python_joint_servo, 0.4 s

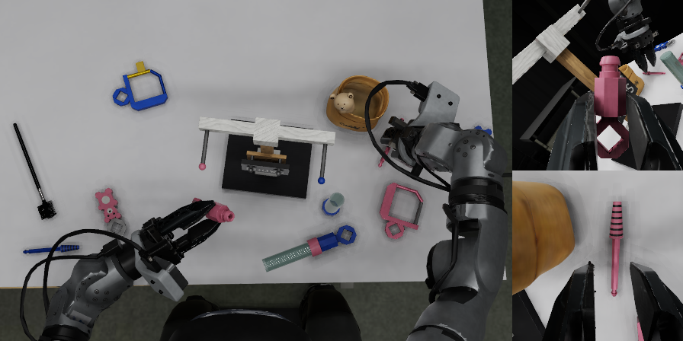R joints -53 -36 17 55 92 60 -30, 336 -211 32, 26 16 -95, -44 -86 -27, 25. L joints 3 36 -11 8 13 -60 -17, 214 57 159, 49 -87 11, -58 -42 -70, 22. Camera 109 0 1028, 18 0 -98, -1 -100 0
right.servo_j([-0.917, -0.633, 0.301, 0.958, 1.598, 1.054, -0.516])
right.gripper.move(0.025)
left.servo_j([0.050, 0.629, -0.196, 0.137, 0.227, -1.039, -0.296])
left.gripper.move(0.022)

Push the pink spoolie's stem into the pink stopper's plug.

right.servo_j([-0.960, -0.596, 0.363, 1.071, 1.514, 1.010, -0.398])
right.gripper.move(0.024)
left.gripper.move(0.000)
